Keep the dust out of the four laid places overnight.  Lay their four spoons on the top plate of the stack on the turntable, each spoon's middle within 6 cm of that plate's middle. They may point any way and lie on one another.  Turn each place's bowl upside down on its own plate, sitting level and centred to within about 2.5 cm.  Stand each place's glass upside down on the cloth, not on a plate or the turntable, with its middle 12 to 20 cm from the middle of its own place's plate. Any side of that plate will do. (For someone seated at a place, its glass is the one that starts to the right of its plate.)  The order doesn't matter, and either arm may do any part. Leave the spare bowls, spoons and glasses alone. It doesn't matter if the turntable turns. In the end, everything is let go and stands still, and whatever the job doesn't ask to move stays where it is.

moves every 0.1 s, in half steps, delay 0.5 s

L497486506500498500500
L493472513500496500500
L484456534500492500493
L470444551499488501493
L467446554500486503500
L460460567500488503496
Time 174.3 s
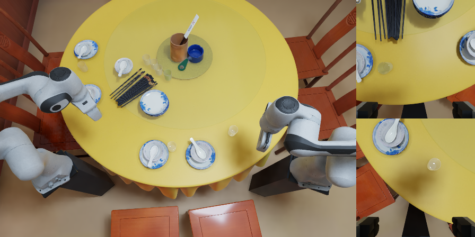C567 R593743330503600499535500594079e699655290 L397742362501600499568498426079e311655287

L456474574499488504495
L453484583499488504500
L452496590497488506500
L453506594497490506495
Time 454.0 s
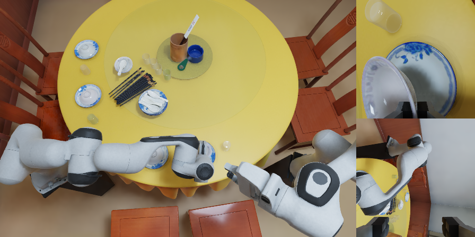C567 R537674280423532555474405518057e676650316 L529795315503592539492539408004e414709299

hold
hold
hold
hold
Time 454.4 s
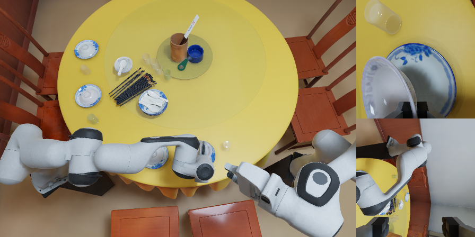C567 R537674280423532555474405518057e676650316 L529795315504592539492539408004e414709299

hold
hold
L496490499496496499497
L494480500491494497497
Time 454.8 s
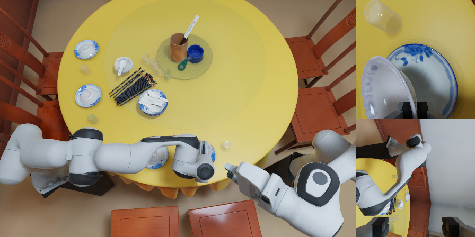C567 R537674280423532555474405518057e676650316 L530796315504592539493539408004e414710299

L486456497479488496497
L477430497469482492497
L463408498460478492497
L449396498457478492497
L446416495467484496497
L436418491467484496497
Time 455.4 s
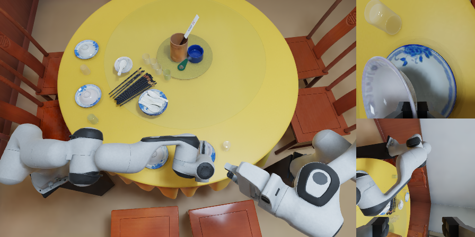C567 R537674280423532555474405518057e676650316 L530796315504593538494538408004e414710299

L430422485466484498497
L435436484472486498497
L431428488470484496497
L428420488469484495497
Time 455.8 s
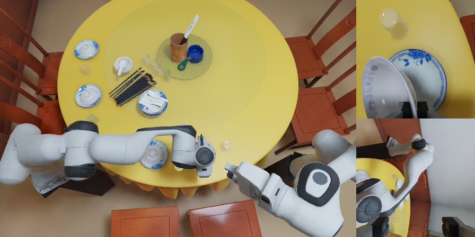C567 R537674280423532555474405518057e676650316 L530784316506598520507520402004e411701304

L431426488470484496497
L428420491472484495497
L425416491470484493497
L426422490472486495497
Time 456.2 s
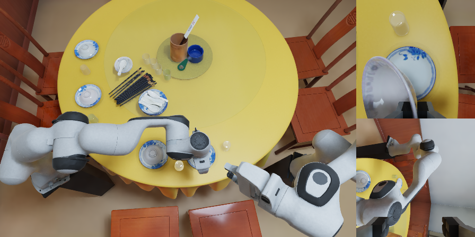C567 R537674280423532555474405518057e676650316 L526774316508599505516504401004e406689308

L423420490473486493497
L423416490472484492497
L425422488474484492497
L425418488473484490497
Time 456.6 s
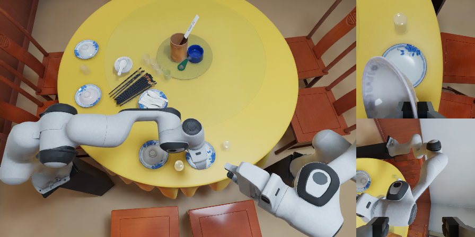C567 R537674280423532555474405518057e676650316 L521763316512599491526488404004e399680311

L423416487473484490497
L425418488474486489497
L425416488474484489497
L425416488476484488497
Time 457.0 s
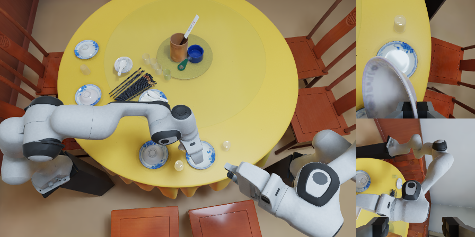C567 R537674280423532555474405518057e676650316 L515751316518596478535473410004e391671314

L426418487476484488497
L428418485476484488497
L429416487476484485497
L432420487477486486497
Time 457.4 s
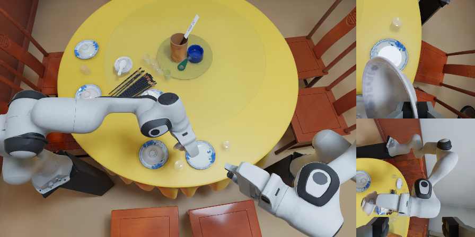C567 R537674280423532555474405518057e676650316 L510738316526590466541458419004e382663315

R497506503 L433418485477486483497
R494514506500504500500 L435418484479484482497
R492518506 L439424482480486483497
R472532520501506499500 L442422480480486480497
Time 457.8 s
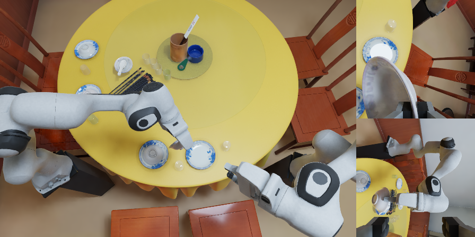C567 R537674280423532555474405518057e676650316 L505726316535584458545446429004e373658314

R454544530501508499500 L446420478478486476497
R447546535500510500500 L452432481481486479497
R430540541500508503500 L456440482484488479497
R417530542500504506500 L462448482484490479497
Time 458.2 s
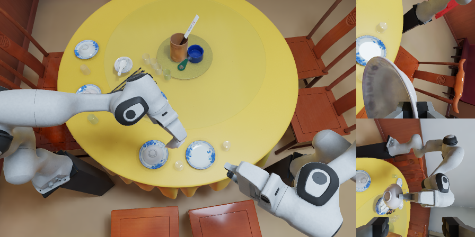C567 R537675280423532556474405518057e676650315 L500710315548572450545431443004e362653313

R407522547502502507500 L467450479486490478497
R420512537502502507500 L471466481490494482497
R421506532500500508500 L476472479491494483497
R425500528499496510500 L477476478493496485497
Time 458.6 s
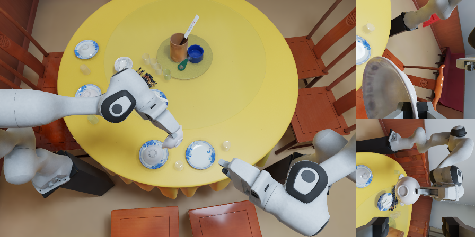C567 R533681285427534559471406518057e673649313 L497697314560559446540420456004e354651310

R428496525499494510500 L480478478493496485497
R434494525502494510500 L480482478494496486497
R441494521502496510500 L480486478496498487497
R451494513502496510500 L478492479498498490497
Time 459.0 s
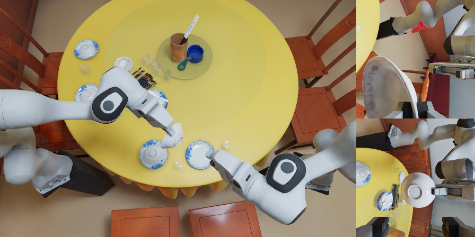C567 R525686291428535560470406519057e668649310 L496688313568549445534413464004e349650309

R458494509500496508500 L480496480498498493497
R460492506500494508500 L479498482
R462492508500494508500 L479498482500500494497
R463490509500494508500 L479498482500500494497
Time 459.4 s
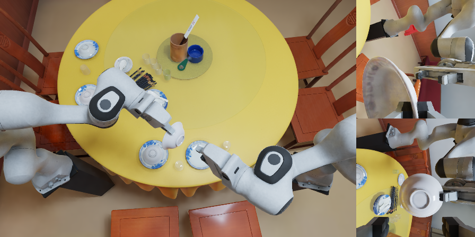C567 R517687297427535559471406519057e663649308 L497683312573539444527408471004e347649309

R462492510500494508500 L480498480500500494497
R466492509502496507500 L480500480500500494497
R470492505503496508500 L479502482
R475492500503498508500 L479504485
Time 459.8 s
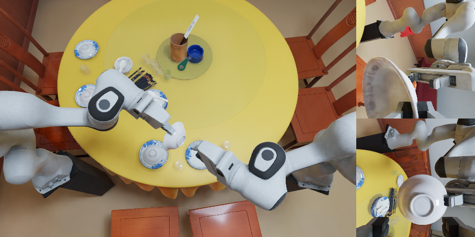C567 R513687299426535557471406519057e661649306 L497681311576535445523407473004e347649308

R477492497502498507500 L479506485
R480492497502498507500 L477506486
R480492497502498507500 L480506486
R484494499502498507500 L483504489
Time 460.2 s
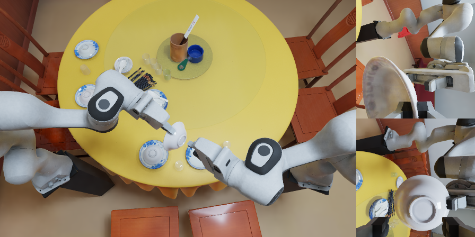C567 R511687300425535556471406519057e659649306 L498680311577532444521406474004e347649308

R487498499 L489502495
R494500497 L496500499
hold
R501498496 L504500501
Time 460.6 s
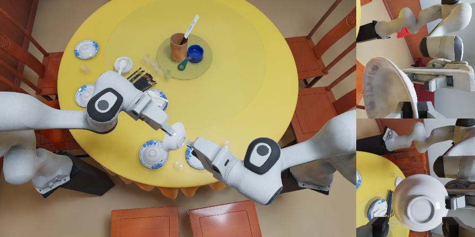C567 R510687300424533556472406519057e658649306 L497680310577532444520406474004e346649308

R503498497 L506500503
L506500503
L506500503
R504500501 L506500503
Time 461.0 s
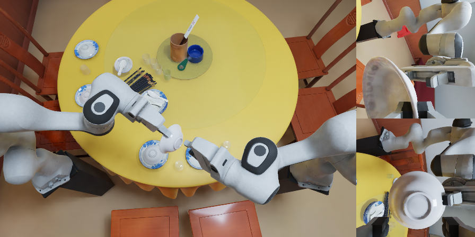C567 R508687301423531555475405518057e657649305 L494680309577532445520406473004e343649307

R504500501 L506500503
R504500501 L506500503
R504500501 L506500503
R504500501 L506500503
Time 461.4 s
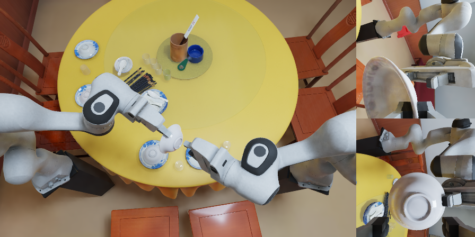C567 R507686300423531555475405518057e657649305 L494680309577532445520406473004e343649307

R504500501 L506500503
R504500501 L506500503
R504500501 L504498501
R504500501 L504498501
R504500501
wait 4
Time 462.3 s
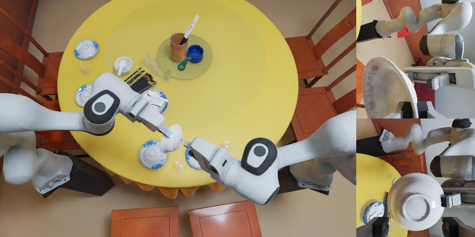C567 R507686300423531555475405518057e657649305 L495681309577532445520406474004e344649307

hold
R497502503
R492502506500502497500
R489502506
R483504506
R477504506
R476504505500502497500
R470506505
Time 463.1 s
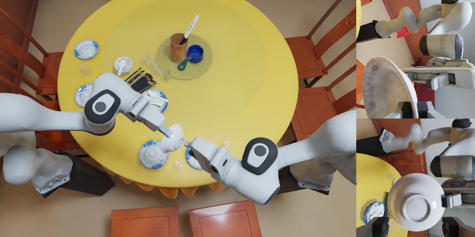C567 R508686301423531555475405518057e657649305 L495680309577532445520406474004e344649307

R466506503
R465504502500502497500
R462504505
R459504505
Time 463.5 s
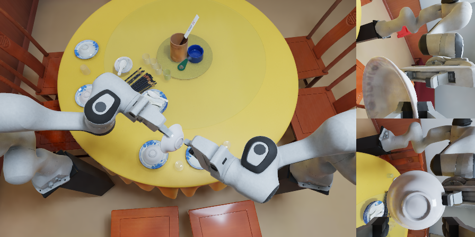C567 R508687302423531556475405518057e657649305 L495680309577532445520406474004e344649307

R462504505
R462504505
R460506506
R462504505
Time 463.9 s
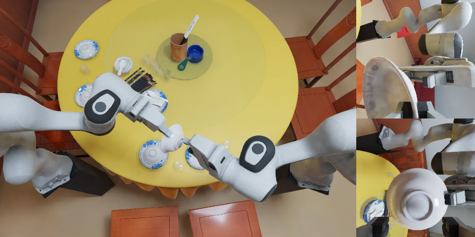C567 R507688303424531557474405518057e656649305 L495680309577532445520406474004e344649307

R465504502
R469502500
R470502499
R473500499
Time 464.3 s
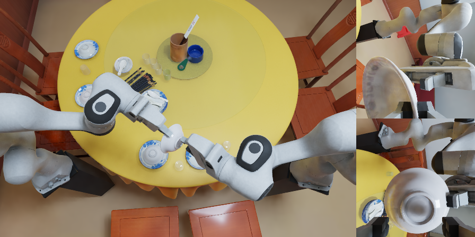C567 R505688304424531557474405518057e654650304 L495680309577532445520406474004e344649307

R475500500
R476500502
R483502500
R490502499
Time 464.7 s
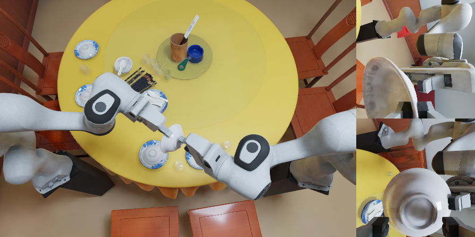C567 R504689305424531557474405517057e653650303 L495680309577532445520406474004e344649307

R497500497
hold
R504496499
R506498500
